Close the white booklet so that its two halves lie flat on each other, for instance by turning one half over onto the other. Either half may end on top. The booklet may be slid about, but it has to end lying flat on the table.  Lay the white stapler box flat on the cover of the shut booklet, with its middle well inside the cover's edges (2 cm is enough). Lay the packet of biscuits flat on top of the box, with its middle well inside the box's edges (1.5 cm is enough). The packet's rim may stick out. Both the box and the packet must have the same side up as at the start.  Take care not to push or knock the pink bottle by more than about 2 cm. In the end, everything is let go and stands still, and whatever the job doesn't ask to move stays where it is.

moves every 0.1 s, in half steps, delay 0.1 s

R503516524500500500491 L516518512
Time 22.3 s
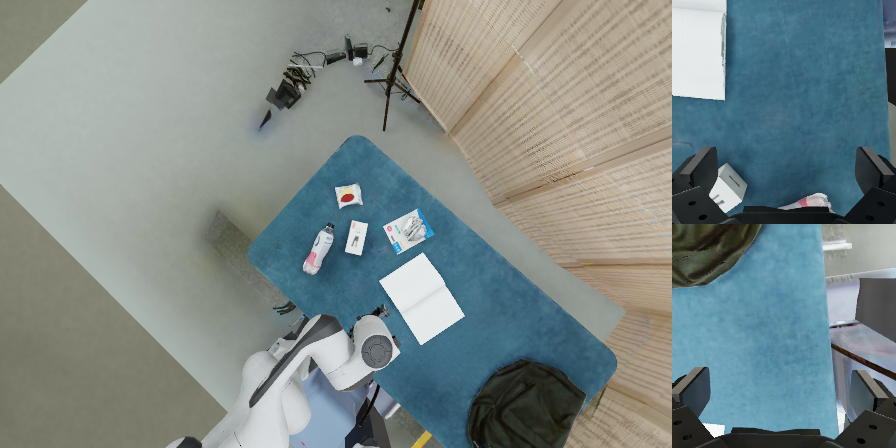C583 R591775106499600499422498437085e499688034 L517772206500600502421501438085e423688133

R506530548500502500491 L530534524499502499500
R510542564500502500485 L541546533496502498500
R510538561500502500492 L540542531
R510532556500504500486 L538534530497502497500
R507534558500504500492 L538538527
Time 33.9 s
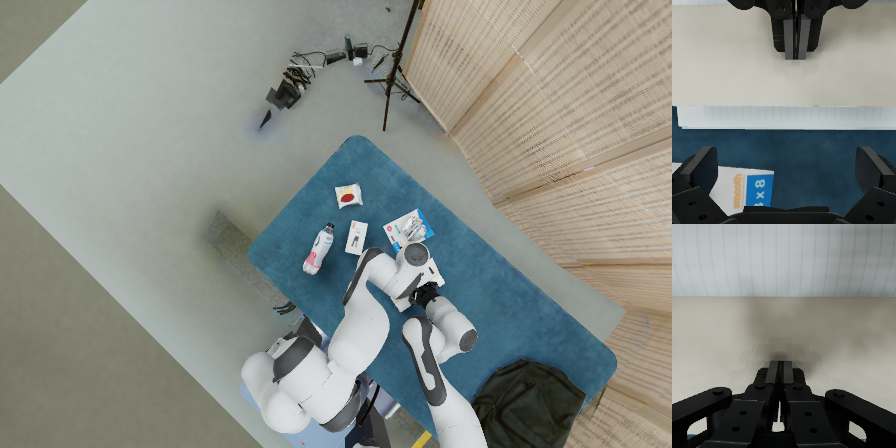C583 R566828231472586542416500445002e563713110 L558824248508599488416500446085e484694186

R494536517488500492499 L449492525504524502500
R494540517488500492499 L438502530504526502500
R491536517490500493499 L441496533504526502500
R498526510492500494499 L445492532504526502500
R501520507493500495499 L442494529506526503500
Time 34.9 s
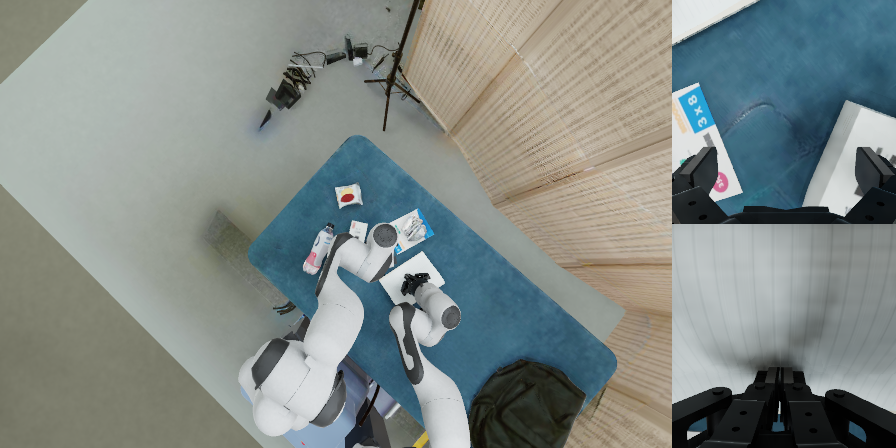C583 R564842235480593531416500445002e556721121 L530821265502600494401502490085e475691188

R501504501 L444500530504526502500
L465498516504514502500
R500502503 L473504512503512500500
R499504501 L473508512503516500500
L464510520504514502500
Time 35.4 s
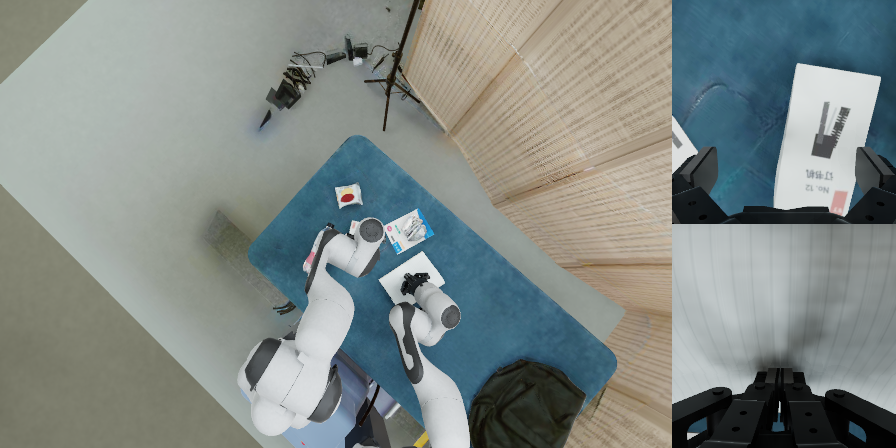C583 R564842235480593531416500445002e556722121 L521822270501600497400501507085e472691189

L474508513503508503500
R499504501 L491510502501508501500
R500504500 L496512501501510501500
R500504500 L491516505501508501500
R500504500 L490514504501506501500
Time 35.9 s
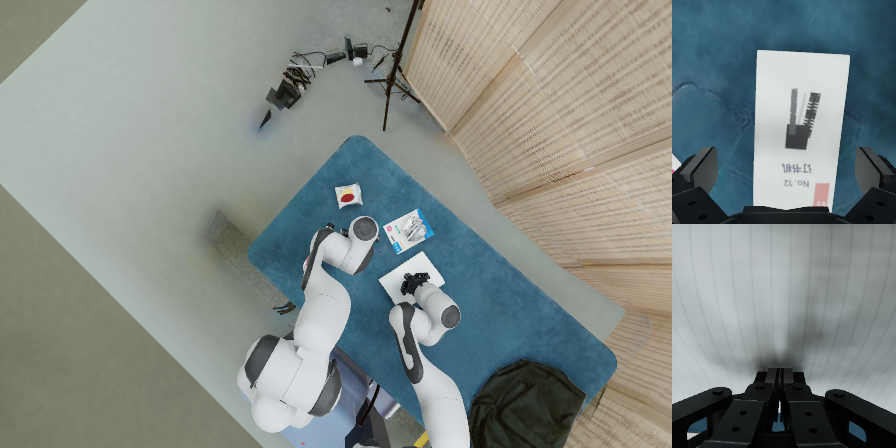C583 R564842235480593531416500445002e556722121 L516826273500600499402500518085e472692191

R500506500 L493510504501506499500
R500506500 L491510502501506499500
R500506500 L491512502501506501500
R500506500 L496508501
R500506500
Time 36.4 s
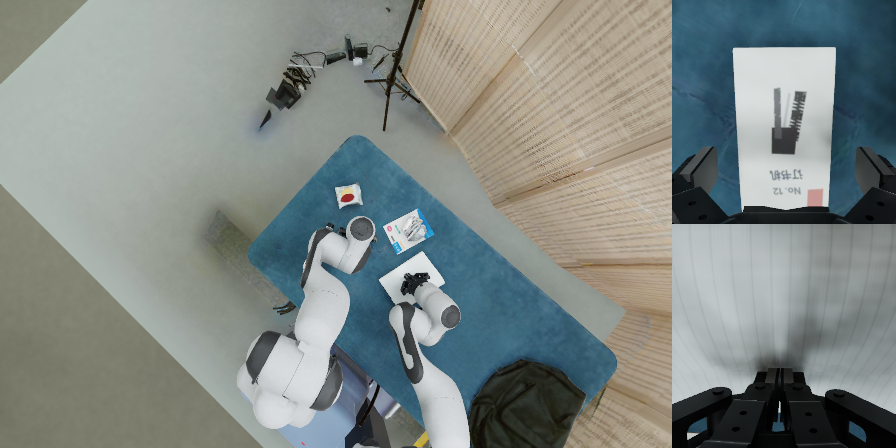C583 R564842235480593531416500445002e556722121 L514830274500600500403500523085e473693193

R500506500
R500506500 L499496499
R500506500 L499496499
R500506500 L499496499
R500506500
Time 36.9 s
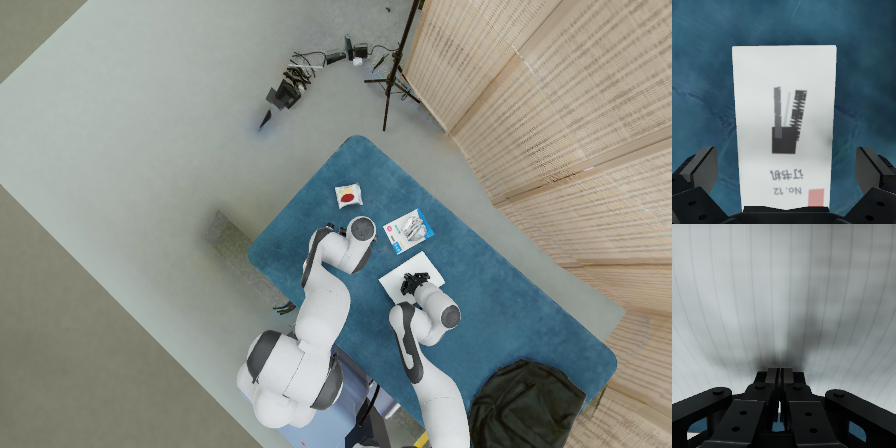C583 R564842235480593531416500445002e556722121 L514830274500600500403500523085e473693193

R500506500
R500506500
R500506500
R500498500 L499516496
R500490500 L500532492500498500500
R503462494 L502544496
R505436490 L504542502
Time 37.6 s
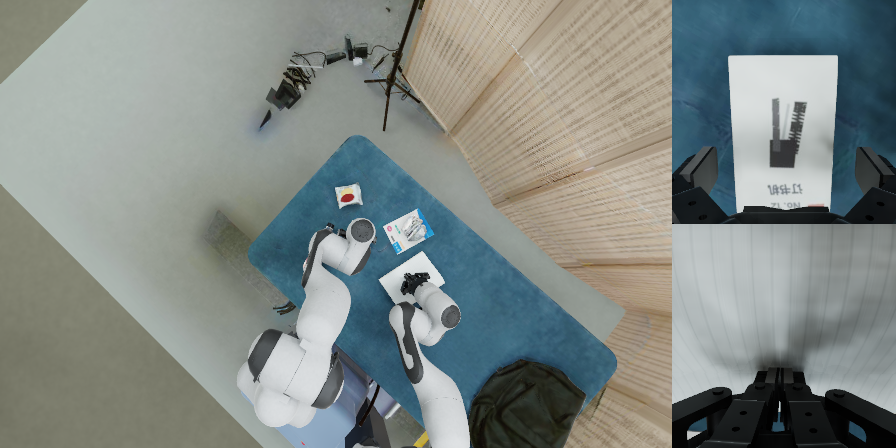C583 R564841236480593531416500445002e556721120 L513833273499600500403499523085e474694194

R514430474 L503528503
R521444461 L503518503
R529464452 L503510503500500497492
R530466450 L503508503500500497492
R531468447 L503506503499500499460
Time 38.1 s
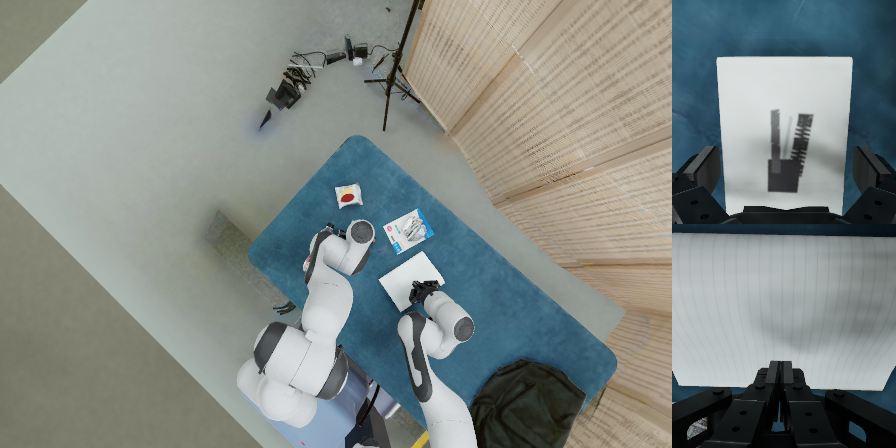C583 R570827228480593531416500445002e556710112 L514839273499600500403499522079e476697197

R533472445 L503502500499500499460
R535478443501498501499 L504500502500500500461
R533480445 L501500501500500500470
R531482445 L501502501500500500477
R531480445 L501502501500500500480
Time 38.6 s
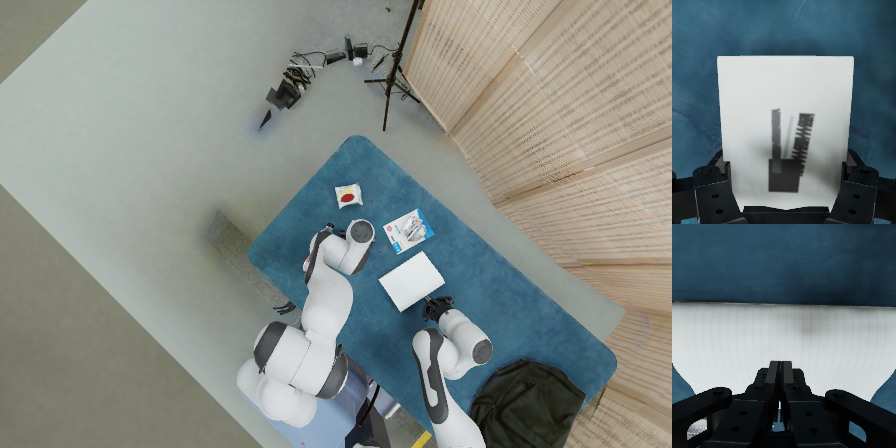C583 R580822214480593531417500445002e558702102 L514839273499600500402500522054e476697197

R533480445 L501500501500500500480
R533480445 L501496501500500500480
R533480445500496503499 L501482501
R532480446 L501468501
R535478446 L507446493
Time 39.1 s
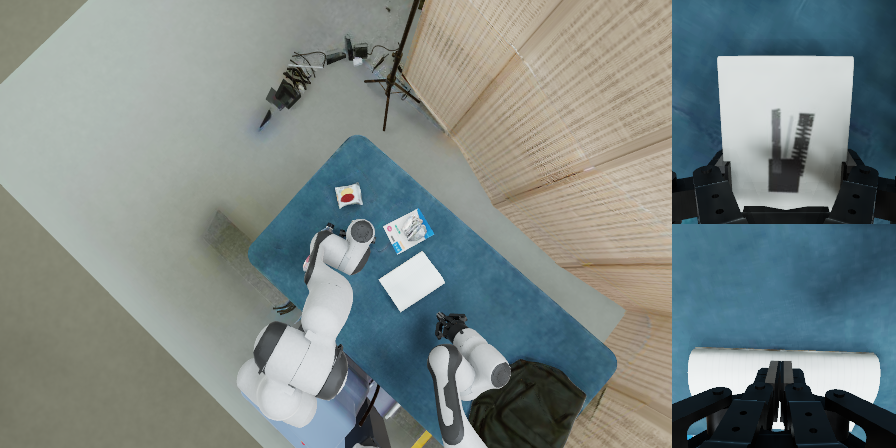C583 R589817200479593530417500444002e558696093 L514837273500600500403500522053e475696197

R533480445 L512436486
R514488468 L529446473500494500490
R500494492 L541462465500486500490
R491500505 L550482457500482500490
L550488457500480500490
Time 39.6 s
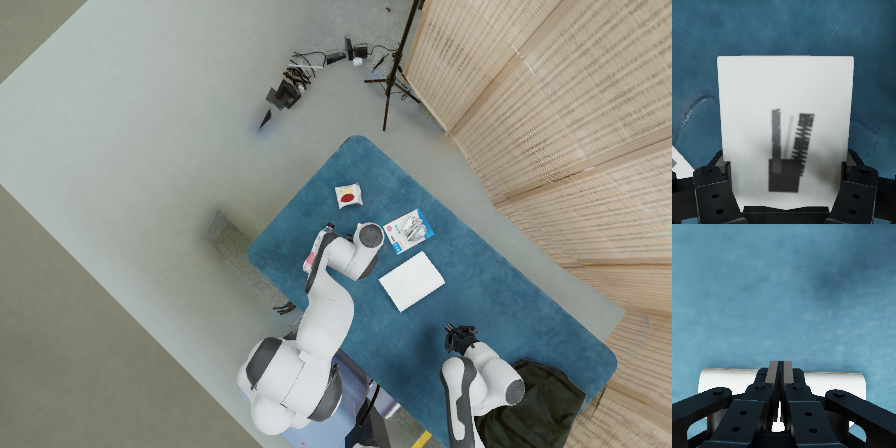C583 R595814191478593530418499443002e557693088 L520826269500600500401500517053e473691189

L548492458500478500490
L550494460501478501490
L550496460501478501490
L550496460500478500490
L548496461500478500490
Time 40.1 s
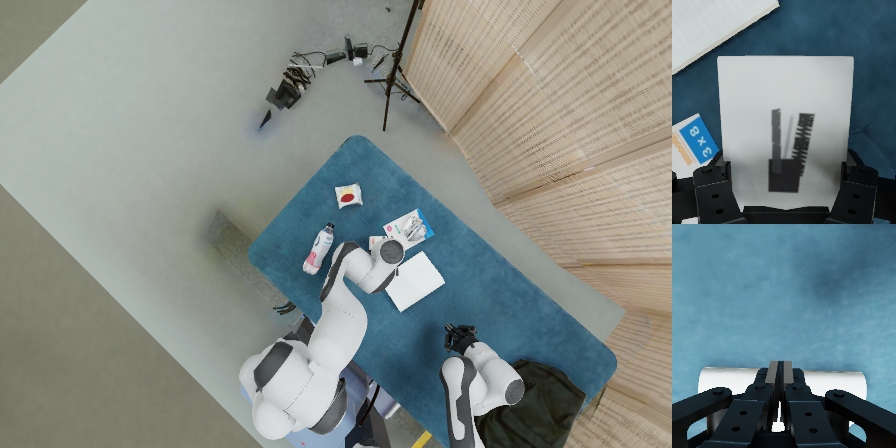C583 R595814192478593531417499444002e557693088 L535825257500600500400500495053e477691185

L550496460500478500490
L554496458500478500490
L553496460500478500490
L551496461501478501490
L551498461501478501490
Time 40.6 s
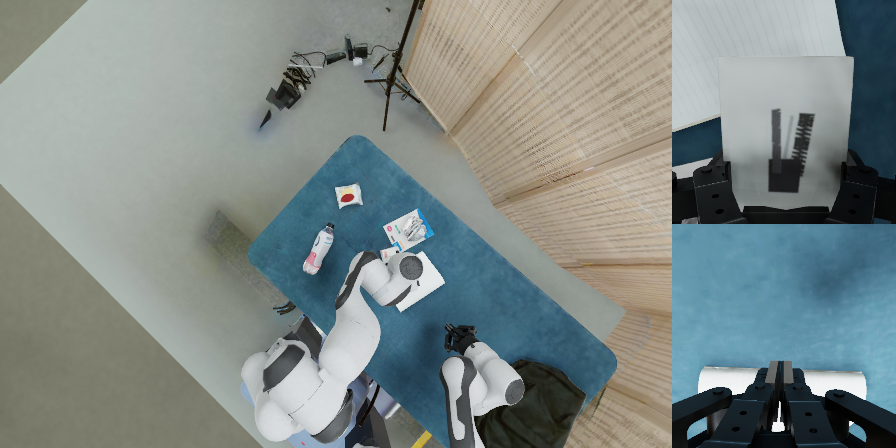C583 R595814192478593531418499443002e557693088 L548824247500600500403500476053e480691182

L554498461500478500490
L553500463500478500490
L550504462500478500490
L551508461500478500490
L529506479500486500490
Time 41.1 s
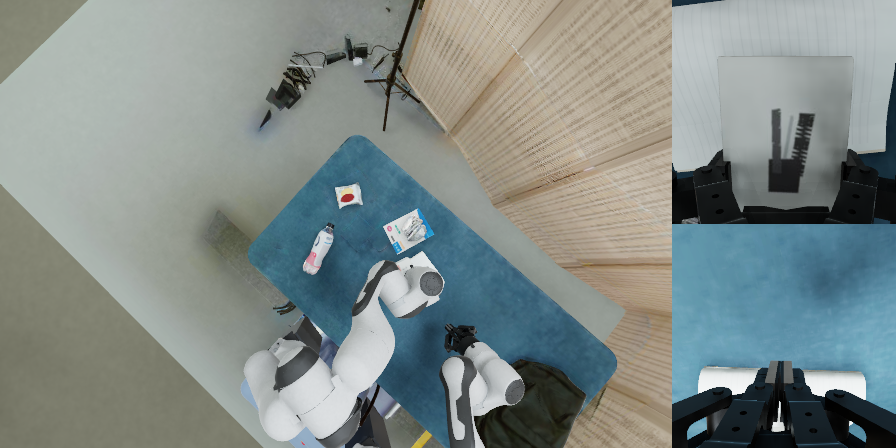C583 R595814192478593531418499443002e557693088 L563825235500600500411500454053e486693180

L520516490500488500490
L513526493500486500490
L520532487500488500490
L516526491500492500490
L506516500
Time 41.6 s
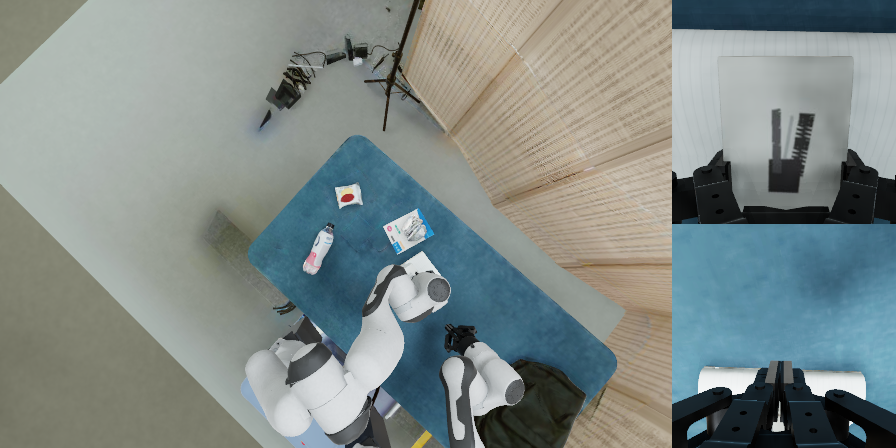C583 R595814192478593531418499443002e557693088 L568832230500600500417499444053e491696181

L500514506
L501514501
L503508500
L501504501
L501508501
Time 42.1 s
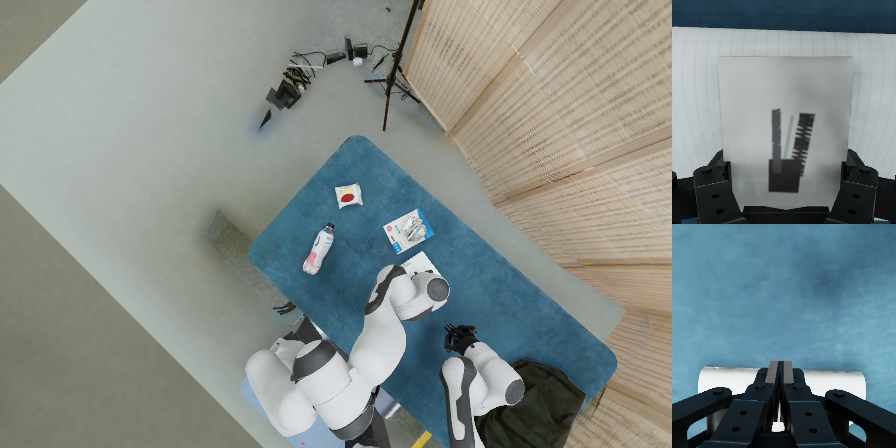C583 R595814192478593531418499443002e557693088 L568836231499600500418499443053e494698182

L501512501
L501510501
L503502500
hold
hold
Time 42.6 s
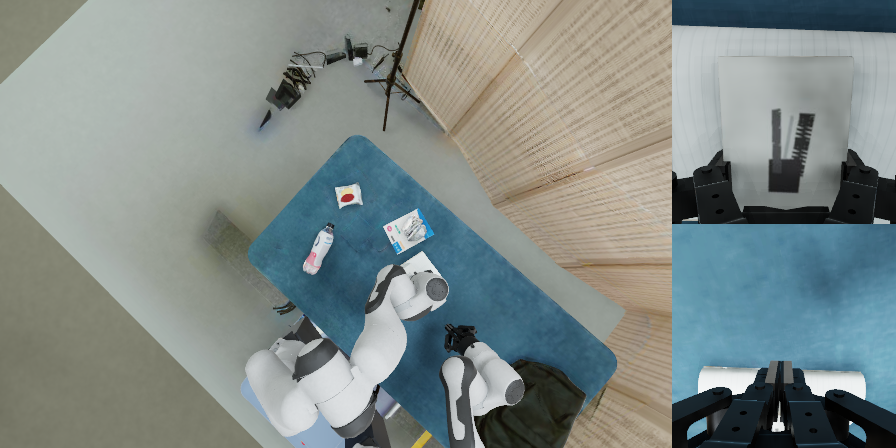C583 R595814192478593531418499443002e557693088 L568838231499600500418499443053e495699182

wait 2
L501502501500500500532
L500502500500500500532
L500500500500500500531
L500498500500500500523
L500482500500500500515
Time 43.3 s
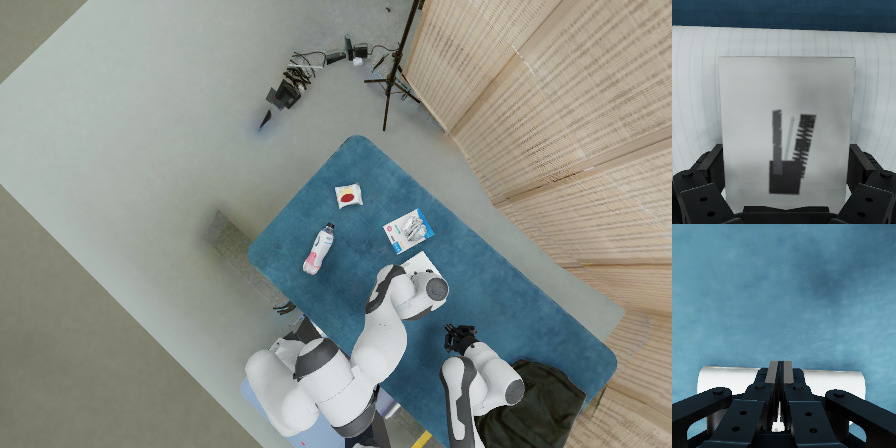C583 R595814192478593531418499443002e557693088 L569838231500600500418500443074e494699182

L499466499500500500507
L496444498
L496436498
L484446515
L470458533501496501500
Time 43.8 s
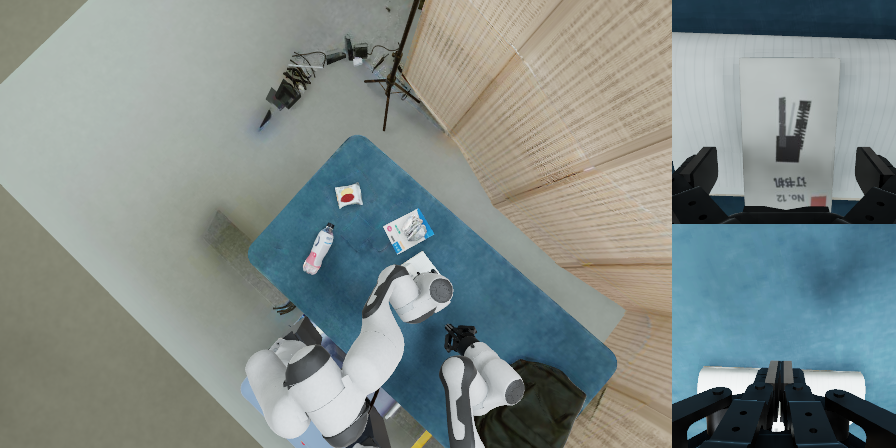C583 R595814192478593531418499443002e557693088 L569826231500600500418500443085e489695180

L460480551501486501500
L457490553500480500500
L458498552499478501500
L460500554499478501500
L462500554500478500500
